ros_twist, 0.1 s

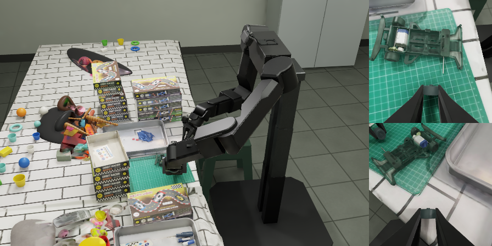R 372 51 28, 56 47 -68, 63 -78 -3, 19. L 439 249 26, -6 -61 -79, -100 8 1, 20. Camera 545 1630 1222, -9 -82 -56, -99 11 0

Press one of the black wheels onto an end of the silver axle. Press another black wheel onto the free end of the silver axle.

right_twist: {linear: {x: 0.002, y: 0.092, z: 0.013}, angular: {x: 0.06, y: 0.03, z: 0.68}}
right_gripper: {position: 0.012}
left_twist: {linear: {x: -0.038, y: -0.001, z: 0.003}, angular: {x: 0.03, y: 0.03, z: -0.08}}
left_gripper: {position: 0.008}
